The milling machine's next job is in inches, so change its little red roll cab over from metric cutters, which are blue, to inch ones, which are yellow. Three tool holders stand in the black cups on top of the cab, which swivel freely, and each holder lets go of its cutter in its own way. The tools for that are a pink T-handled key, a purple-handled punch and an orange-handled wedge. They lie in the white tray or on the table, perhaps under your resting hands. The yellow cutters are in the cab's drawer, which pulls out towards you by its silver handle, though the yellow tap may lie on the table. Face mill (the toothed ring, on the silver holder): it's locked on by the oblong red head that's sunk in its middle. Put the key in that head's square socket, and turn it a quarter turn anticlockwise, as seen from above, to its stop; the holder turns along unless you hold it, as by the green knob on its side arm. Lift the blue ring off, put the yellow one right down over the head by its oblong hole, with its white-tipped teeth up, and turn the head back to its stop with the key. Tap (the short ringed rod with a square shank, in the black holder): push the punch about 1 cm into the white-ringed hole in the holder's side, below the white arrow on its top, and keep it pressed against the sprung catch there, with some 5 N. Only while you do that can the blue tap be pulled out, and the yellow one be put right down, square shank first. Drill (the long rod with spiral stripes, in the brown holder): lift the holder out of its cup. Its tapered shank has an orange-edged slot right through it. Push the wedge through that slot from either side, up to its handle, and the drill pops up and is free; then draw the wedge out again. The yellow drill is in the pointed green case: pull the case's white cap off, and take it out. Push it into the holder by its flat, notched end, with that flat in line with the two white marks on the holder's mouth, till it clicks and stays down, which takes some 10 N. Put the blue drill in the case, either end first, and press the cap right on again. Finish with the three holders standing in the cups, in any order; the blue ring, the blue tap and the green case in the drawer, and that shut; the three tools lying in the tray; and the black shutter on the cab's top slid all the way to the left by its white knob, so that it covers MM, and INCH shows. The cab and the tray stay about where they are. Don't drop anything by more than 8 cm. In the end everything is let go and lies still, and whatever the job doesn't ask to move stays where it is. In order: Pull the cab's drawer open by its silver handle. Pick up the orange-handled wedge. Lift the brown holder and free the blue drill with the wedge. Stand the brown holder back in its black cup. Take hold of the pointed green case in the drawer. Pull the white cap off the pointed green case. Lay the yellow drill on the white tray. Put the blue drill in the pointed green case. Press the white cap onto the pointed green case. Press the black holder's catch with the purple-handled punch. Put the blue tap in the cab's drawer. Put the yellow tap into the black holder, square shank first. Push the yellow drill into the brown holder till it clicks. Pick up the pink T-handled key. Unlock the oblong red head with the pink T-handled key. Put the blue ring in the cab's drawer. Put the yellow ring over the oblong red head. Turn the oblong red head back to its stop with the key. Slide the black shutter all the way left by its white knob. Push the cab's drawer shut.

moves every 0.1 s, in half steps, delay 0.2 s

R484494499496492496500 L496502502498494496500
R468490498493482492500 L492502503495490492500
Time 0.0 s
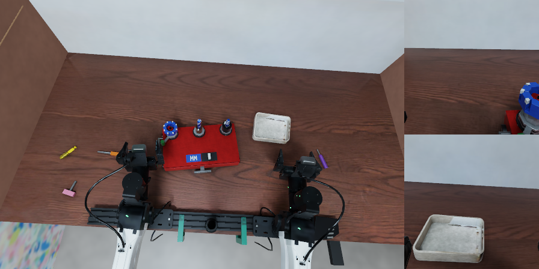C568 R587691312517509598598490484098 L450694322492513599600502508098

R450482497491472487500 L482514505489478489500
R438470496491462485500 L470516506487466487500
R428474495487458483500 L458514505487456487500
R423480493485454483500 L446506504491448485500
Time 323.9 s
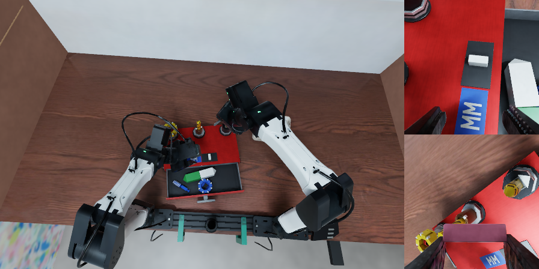C568 R527687342473589537572545446045 L501712315568572516522502402041

R544478523501518514490 L572514503489518513500
R553488521495522514490 L552522503491512509500
R563492520489526517490 L534530500492506505500
R572492529489532519490 L518530497494502502500
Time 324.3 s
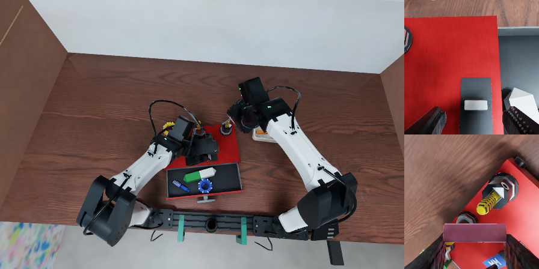C568 R536689343474591533560542432045 L513713317565576507511501401041

R573496537489534521490 L508524493
R571496541491534521490 L503518488
R571494543491534521490 L503520486494500502500
R547480541501522516490 L501520486492500503500
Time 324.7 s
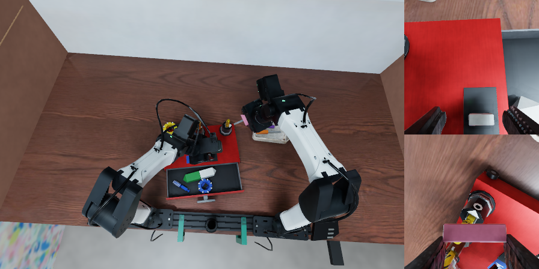C568 R550695345474593525538534414045 L514714319565576508510502400041

R545480543505520516490 L501520482492500505500
R551482545505522516490 L501522482490500505500
R551484545505518514490 L501522482490500503500
R555490544503520512490 L499520482492500503500
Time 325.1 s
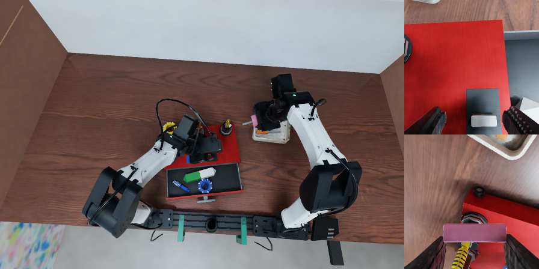C568 R559699346472594520519526405045 L514714319565575508510503401041

R559492546503520514490 L499516484492500503500
R555490546505518512490 L499512490
R561496546503520512490 L500506496
R563498548503520512490 L500504496
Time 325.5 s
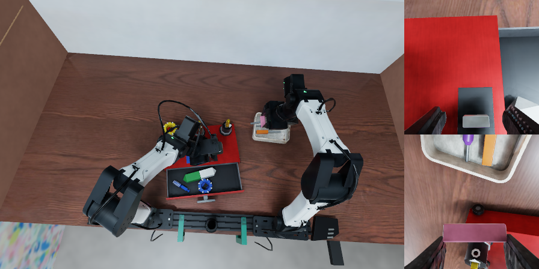C568 R569705348470594515502517401045 L515716317564576506510499400041

R561496550505518510490
R565500548505518508490
R567502548503520508490
R571502547504520506490
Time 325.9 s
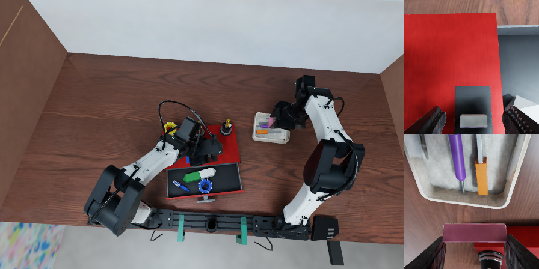C568 R578711349467594510487506401045 L514717317564577505510499401041

R571506547504518504490
R563502544506514504490
R555498544508512503490
R547492543512508501490
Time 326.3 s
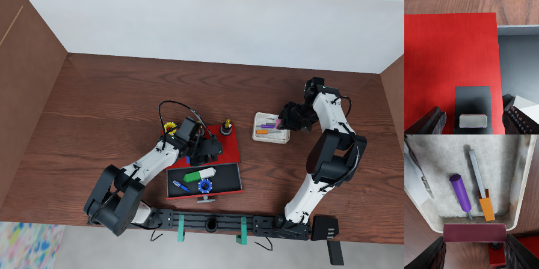C568 R587717351465593506472496404045 L514717317564577505510499401041

R539488542514506501490
R533488538516502499490
R529488538516500499490
R524488536516500499490
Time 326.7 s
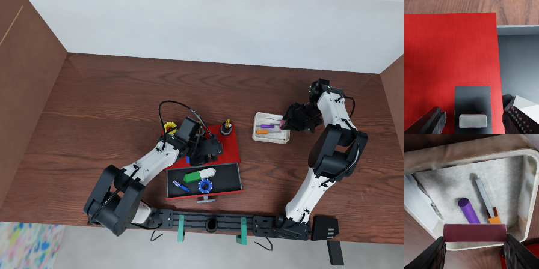C568 R592721352463593505465491407045 L514717317564577505510499401041

R525490538518498499490
R520488537518496497490
R516490533520496497490
R516490533520494497490
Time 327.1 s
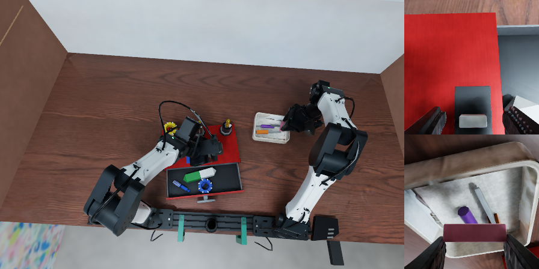C568 R593723352462593504463489408045 L514717317564577505510499401041

R514488527518494497490
R514484525516494497490
R514482525516494497490
R514482527518492497490
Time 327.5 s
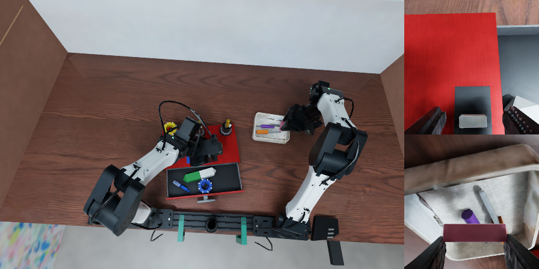C568 R593724352463593505463490408045 L514717317564577505510498401041

R514482527518492497490
R512482523516492499490
R509482517512494499490
R507482516510496497490
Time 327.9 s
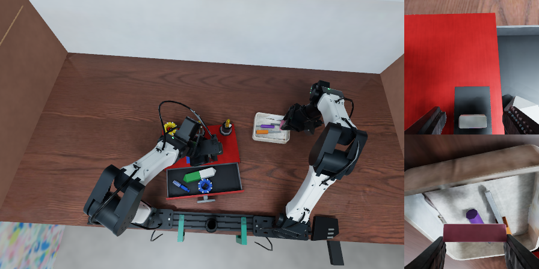C568 R593724354463593507463493407045 L514717317564577505510498401041

R505484516508496497490
R503488510506498498490
R502492506
R500496500
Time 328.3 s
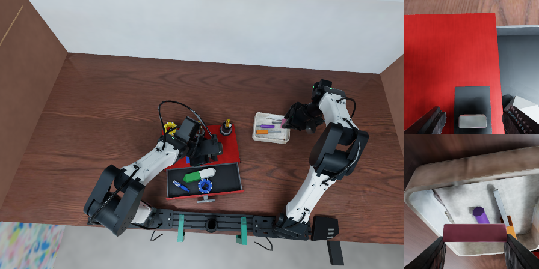C568 R594722356463593510465497406045 L514717317564577505510498401041

R500496500
R500496500
R500496500
R500496500
R500496500
R500496500
R500496500
R500496500
R500496500
R502504500502496504490 L498504500
R506514500505492508490 L498510498
R506526502507494514490 L498516498500498502500
R506540504507496520490 L498522500
R496550498501498522490 L498524502
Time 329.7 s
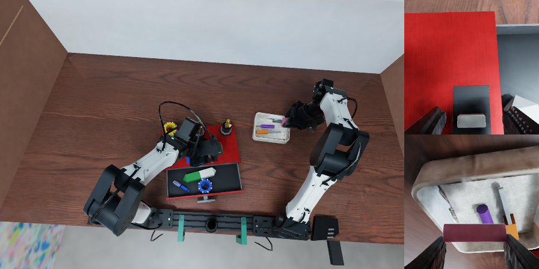C568 R596721357462591514467500406045 L514718316564576505510499401041

R487562489495498520490 L496528504
R483564485491498517490 L496524504500496504500
R485560483489498513490 L496516506
R489552483489498511490 L496510506
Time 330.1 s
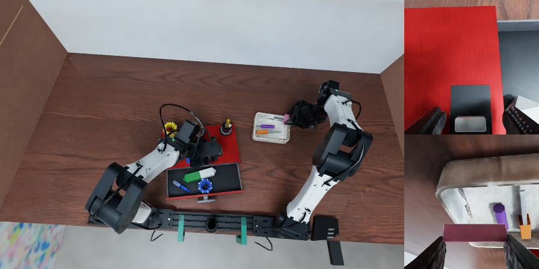C568 R597723359457588520467505406045 L515721316565576506510499401041

R491550483489498509490 L496510506
R491550481489498509490 L496508506
R493550480488500507490 L496508506
R493550480486500507490 L496508504500498502460
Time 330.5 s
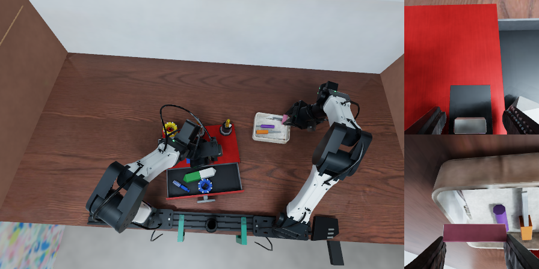C568 R596723360456587520467506406045 L515721317565576506511499401041

R493548478486500507490 L498504504502498502460
R493538482488500507490 L498502500500500500477
R495522488492500505490 L498502500500500500477
R498508496 L498502500500500500477
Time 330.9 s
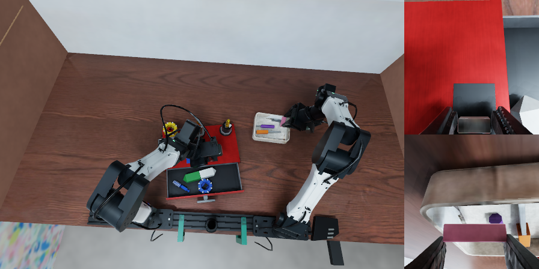C568 R596728358454587517467500406045 L514722317564577507511500401024

R500500498500500500514 L498498498500502498490
R500500500500500500509 L498492496502504496490
R502490502502500500507 L490486497502504494490
R505478508506500498500 L482482497503504492490
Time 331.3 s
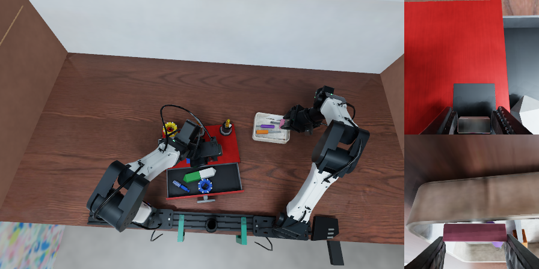C568 R595729357453587516467499406055 L514722317564577507511500401024

R507456514508500495500 L472482494503506492490
R507434518512500495500 L461482493504504494490
R507412522514500493500 L457482493504504494490
R510394523516500493500 L457482493504504494490
